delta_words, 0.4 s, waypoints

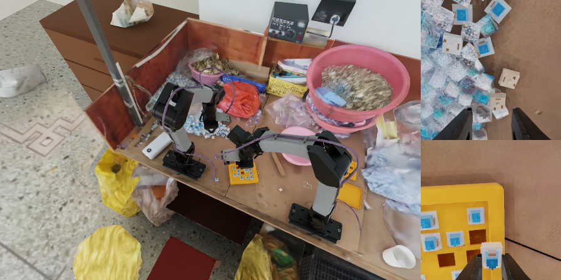R 135 872 440, -13 98 13, -4 -13 99, 12. L 7 867 624, 7 100 -4, 12 -5 -99, 25. Camera 928, 0 84 54, 100 0 0

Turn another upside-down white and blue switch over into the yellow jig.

R right 4 down 7 near 4 tipnear 1 ccw 1 tipright 2 close 5 L left 14 down 13 near 7 tipaway 2 cw 3 tipleft 4 close 1
